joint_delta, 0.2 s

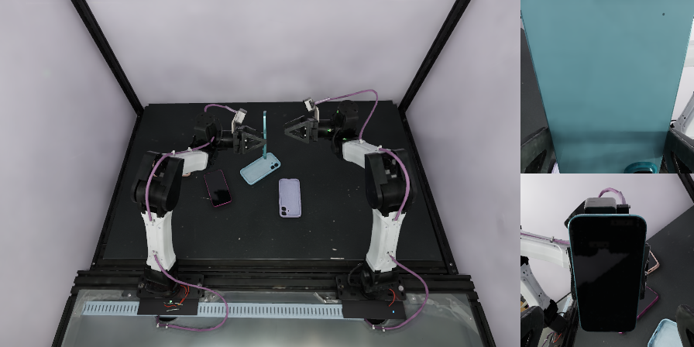R joints 10 120 77 45 -80 42, 439 -61 229, 0 100 0, 76 0 -65, 93. L joints -16 120 72 49 75 -40, 417 22 205, -1 -100 0, -77 1 64, 71. Camera -156 -1 940, 52 3 -86, 1 -100 -3

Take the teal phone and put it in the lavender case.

R520501508483521491501 L500500500498500500459
